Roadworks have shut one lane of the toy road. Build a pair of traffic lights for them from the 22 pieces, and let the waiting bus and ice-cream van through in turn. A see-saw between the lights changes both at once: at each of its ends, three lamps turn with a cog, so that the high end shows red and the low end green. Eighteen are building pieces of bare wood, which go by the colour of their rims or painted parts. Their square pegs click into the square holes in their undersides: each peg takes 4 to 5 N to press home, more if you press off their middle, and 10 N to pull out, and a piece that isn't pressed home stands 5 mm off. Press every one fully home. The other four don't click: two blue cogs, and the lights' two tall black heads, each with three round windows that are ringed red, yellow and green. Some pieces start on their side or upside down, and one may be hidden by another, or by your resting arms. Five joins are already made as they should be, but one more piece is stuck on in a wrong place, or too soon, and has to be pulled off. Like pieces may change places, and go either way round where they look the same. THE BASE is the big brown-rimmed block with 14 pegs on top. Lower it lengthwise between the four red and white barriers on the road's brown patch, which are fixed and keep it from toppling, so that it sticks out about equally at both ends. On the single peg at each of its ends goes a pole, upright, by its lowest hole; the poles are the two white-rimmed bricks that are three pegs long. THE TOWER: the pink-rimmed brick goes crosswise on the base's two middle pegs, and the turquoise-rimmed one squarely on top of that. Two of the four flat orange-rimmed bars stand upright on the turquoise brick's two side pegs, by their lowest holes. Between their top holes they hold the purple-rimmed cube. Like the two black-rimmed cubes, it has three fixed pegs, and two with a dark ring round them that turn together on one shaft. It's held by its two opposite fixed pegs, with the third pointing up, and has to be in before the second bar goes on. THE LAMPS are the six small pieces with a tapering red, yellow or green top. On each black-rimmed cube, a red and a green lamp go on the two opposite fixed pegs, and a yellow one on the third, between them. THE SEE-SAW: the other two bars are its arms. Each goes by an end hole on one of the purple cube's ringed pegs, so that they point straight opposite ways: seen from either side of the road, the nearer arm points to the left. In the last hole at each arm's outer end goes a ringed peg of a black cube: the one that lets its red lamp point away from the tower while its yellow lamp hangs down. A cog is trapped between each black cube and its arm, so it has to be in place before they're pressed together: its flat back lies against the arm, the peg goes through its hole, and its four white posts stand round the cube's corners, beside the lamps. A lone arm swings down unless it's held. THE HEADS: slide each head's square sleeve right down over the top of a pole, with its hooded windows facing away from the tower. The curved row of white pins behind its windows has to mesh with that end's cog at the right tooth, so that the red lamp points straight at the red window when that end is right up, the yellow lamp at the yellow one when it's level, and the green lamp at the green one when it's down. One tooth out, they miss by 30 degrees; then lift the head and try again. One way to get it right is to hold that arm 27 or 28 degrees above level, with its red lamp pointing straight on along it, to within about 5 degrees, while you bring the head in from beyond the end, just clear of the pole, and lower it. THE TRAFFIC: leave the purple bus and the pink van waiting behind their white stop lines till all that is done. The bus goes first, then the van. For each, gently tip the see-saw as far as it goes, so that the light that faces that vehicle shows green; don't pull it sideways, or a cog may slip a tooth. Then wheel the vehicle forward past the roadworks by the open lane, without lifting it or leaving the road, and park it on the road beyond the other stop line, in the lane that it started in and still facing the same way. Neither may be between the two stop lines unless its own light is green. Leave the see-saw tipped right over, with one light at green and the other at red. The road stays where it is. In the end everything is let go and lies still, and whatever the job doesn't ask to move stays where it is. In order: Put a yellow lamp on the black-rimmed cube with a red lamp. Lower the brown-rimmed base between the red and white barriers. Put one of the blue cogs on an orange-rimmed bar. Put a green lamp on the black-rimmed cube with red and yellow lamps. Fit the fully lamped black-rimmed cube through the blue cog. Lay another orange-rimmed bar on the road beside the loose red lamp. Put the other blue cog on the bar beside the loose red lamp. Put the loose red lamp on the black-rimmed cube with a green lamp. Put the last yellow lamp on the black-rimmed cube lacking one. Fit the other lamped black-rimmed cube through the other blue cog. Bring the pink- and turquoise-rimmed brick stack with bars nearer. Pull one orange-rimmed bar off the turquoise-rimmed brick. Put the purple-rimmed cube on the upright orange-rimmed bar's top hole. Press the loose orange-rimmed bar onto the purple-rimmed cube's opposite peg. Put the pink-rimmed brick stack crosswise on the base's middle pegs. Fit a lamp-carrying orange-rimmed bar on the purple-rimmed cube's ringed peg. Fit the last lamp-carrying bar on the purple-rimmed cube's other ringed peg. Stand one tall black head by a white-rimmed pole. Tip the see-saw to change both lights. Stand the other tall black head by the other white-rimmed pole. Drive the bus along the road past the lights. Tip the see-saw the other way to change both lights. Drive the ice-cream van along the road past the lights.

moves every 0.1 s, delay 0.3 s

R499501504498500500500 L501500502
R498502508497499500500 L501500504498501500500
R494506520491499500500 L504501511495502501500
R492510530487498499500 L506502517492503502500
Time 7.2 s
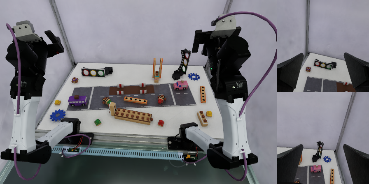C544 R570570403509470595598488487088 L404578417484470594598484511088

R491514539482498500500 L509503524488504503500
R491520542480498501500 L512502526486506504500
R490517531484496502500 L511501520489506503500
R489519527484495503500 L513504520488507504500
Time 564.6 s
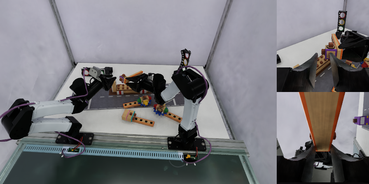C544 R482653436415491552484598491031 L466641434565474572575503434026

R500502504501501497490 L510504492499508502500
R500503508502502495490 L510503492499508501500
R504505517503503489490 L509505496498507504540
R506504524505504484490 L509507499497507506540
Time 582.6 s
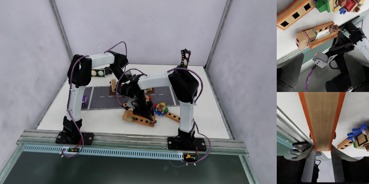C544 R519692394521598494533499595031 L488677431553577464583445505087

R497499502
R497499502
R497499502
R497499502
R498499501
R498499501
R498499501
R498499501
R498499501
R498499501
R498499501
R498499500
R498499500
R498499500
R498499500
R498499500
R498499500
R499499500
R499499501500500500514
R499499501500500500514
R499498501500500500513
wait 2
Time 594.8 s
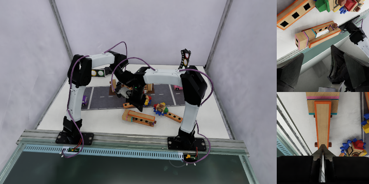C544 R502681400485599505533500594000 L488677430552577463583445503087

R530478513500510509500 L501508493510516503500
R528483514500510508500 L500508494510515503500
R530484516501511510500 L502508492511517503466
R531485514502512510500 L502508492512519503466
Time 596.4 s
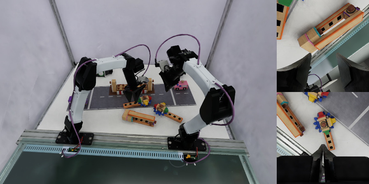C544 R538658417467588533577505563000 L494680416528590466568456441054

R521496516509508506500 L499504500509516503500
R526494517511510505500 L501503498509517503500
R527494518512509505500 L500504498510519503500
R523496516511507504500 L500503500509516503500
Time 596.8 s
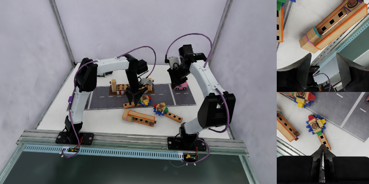C544 R549654421468583547587505550000 L494680413522593470555463425054

R529494518512509503500 L501503499509517502500
R530493519514509503500 L501502500510518502500
R528495518513508503500 L501501501509516502500
R532495522513509501500 L502500500510518502500
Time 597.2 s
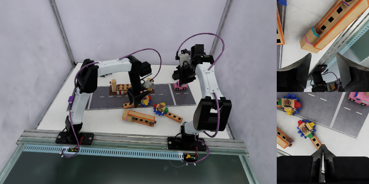C544 R558652424473577558593504537000 L495681410516595473543469415054

R532495525513507501500 L503498500510519502500
R527497525512505500500 L502498501509517502500
R524500524510504500500 L503498500510519503500
R517503524508501500500 L503498500511521503500
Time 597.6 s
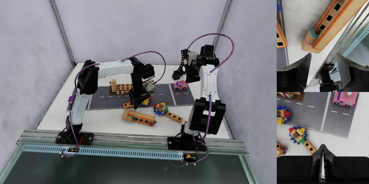C544 R568649427481571568597503525000 L496681407512597477529475408054

R511503520506499500500 L504498499512524503500
R508504515505499500500 L504498497512526504500
R504504511504498500500 L504497498512526504500
R502504509503498500500 L504496499513526504500
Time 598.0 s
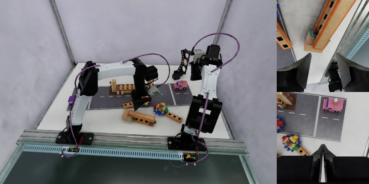C544 R575648431486566574598501518000 L497680405508598483512482402054

R502504508503498500500 L504498500512524504500
R502505507503498500500 L504500501512523504500
R502505507503498500500 L503504504509517503500
R502505507502498500500 L502507506507511503500
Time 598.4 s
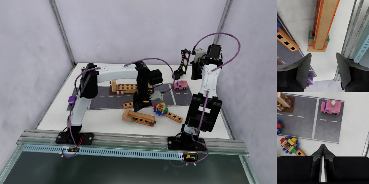C544 R577648433486565575599501517000 L499679401504600491487492401054

R501505507502498500500 L501510508506507502500
R501504507502498500500 L500511508505505502500
R502504507502498500500 L500514506504504503500
R502504507502498500500 L500514505503503502500
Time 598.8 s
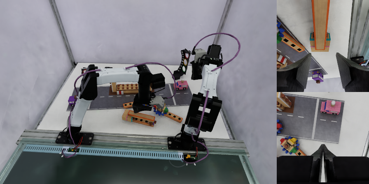C544 R577648433486565575598501517000 L499678399501600497472497404054

R502504507502498500500 L501512504503502502500
R501504507502498500500 L500511504503501502500
R501504507502498500500 L500507504503501502500
R501504506502498500500 L500507504502501502500
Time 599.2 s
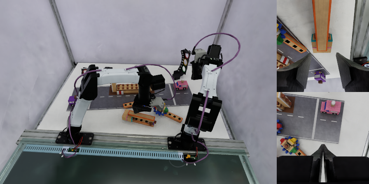C544 R577648433486565575598501517000 L499681400501600498470499405054

R501504505 L499507504502501502500
R501504505 L499507504502501502500
R501504505 L499507504502501502500
R502505505 L498507504502501502500
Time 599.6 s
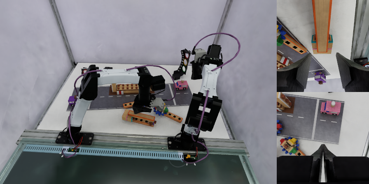C544 R577648433486565575598501518000 L500681400501600499469499405054

R502505505 L498507504502501503500
R501505505 L498506504502501502500
R501505505 L499504504
R501505505 L499504503
R501505504 L499504503
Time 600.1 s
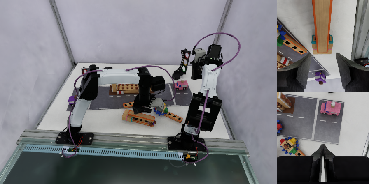C544 R577648433486564575598501518000 L500682400501600499469499405054

R501505504 L499504503
R501505504 L499504503
R501505504 L499504503
R501505504 L499504503
R501504504 L499504502
R501501504 L499504501
R500500503 L499503500
L499503500
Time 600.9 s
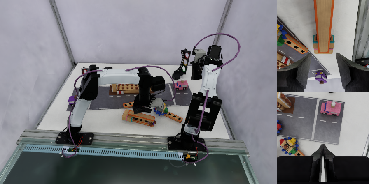C544 R577649434485564575598501518000 L499682401500600501469501405054

L500503500
L500502500
L500502500
L500502500
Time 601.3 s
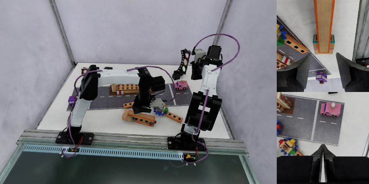C544 R577649434485564576598501519000 L499682401500600501468501405054

L500502500
L500506500
L500509500
L499517500
L500522500
L501519500
L503516501
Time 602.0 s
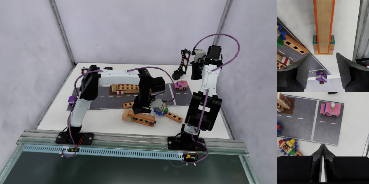C544 R577649435485563576598501519000 L499684401499600501468500405054

L505514501
L503515501
L503510501
L503509501
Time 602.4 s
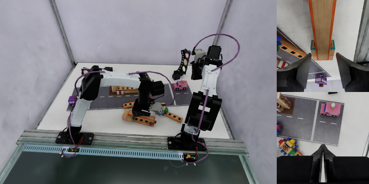C544 R577649435485563576598501519000 L498690401498600500468500405054

L503508501
L502510500
L501510500
L501509500
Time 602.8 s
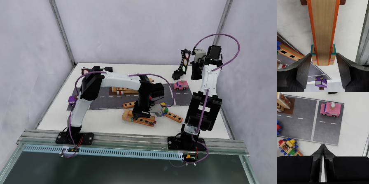C544 R577649435485563576598501519000 L499693401499600501468500405054

L501508500
L501505500
L501504500
L501502500
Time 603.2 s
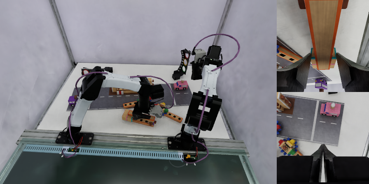C544 R577649435485563576598501519000 L499696401499600501468500405054

hold
hold
hold
L500501500500500501460
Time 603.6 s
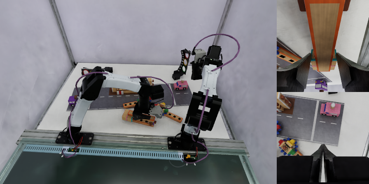C544 R577649435485563576598501519000 L499696401500600501468501405054

L500501500500500501460
L500501500500500501460
L500500500500500500470
L500500500500500500470
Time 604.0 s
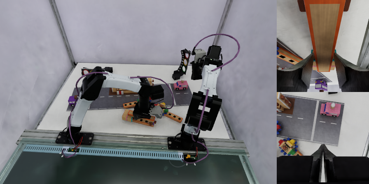C544 R577649435485563576598501519000 L499697401499600501468501405043

L500500500500500500470
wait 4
L500495500
L500491500
L502480501499499499490
L504470502
L510461507497495493490
L516457512496492489490
L519457516493488484490
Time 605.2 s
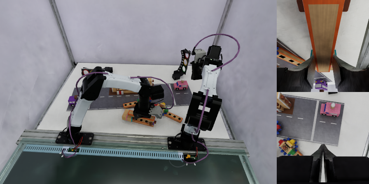C544 R577649435485563576598501519000 L499696401499600501468500405031

L521457522492484481490
L522456526491482478490
L525452526491481475490
R498500502501498498540 L527448526491482473490
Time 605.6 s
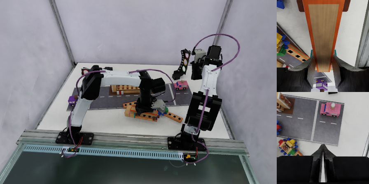C544 R577649435485563576598501519000 L504688404507600498472500404031

R495501505502495497540 L529444528491483470490
R495501505502496497540 L526449520494488474490
R488501510504491494540 L525446522495488473490
R483501515506486492540 L525441524496489472490
